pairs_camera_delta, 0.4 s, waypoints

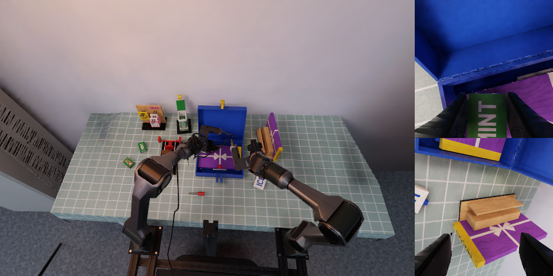R 199 72 951, 17 -6 98, -24 -97 -2, 57. L -9 33 1138, 16 4 99, 95 26 -17, 32. Camera 1053, -2 -50 -86

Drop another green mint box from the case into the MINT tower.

R: grip=+1 | L: position x=+3 y=-21 z=-31 rotation rx=+1.1 ry=+0.8 rz=-0.4 grip=-5
